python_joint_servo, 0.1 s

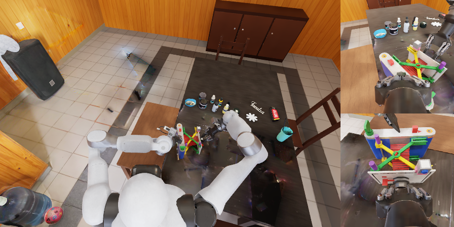R joints -126 -47 56 62 67 19 -72, 528 -322 65, -4 51 -86, 100 7 -1, 36. L joints -24 -71 62 -107 -121 22 -63, 511 -159 135, 60 -41 -69, -56 -83 1, 0. Camera -119 -62 1162, 63 -1 -77, 1 -100 2
right.servo_j([-2.203, -0.815, 0.972, 1.082, 1.171, 0.330, -1.251])
right.gripper.move(0.036)
left.servo_j([-0.416, -1.231, 1.091, -1.876, -2.106, 0.385, -1.094])
left.gripper.move(0.000)

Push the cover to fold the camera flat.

right.servo_j([-2.204, -0.815, 0.973, 1.080, 1.172, 0.331, -1.253])
right.gripper.move(0.049)
left.servo_j([-0.407, -1.231, 1.101, -1.872, -2.119, 0.392, -1.099])
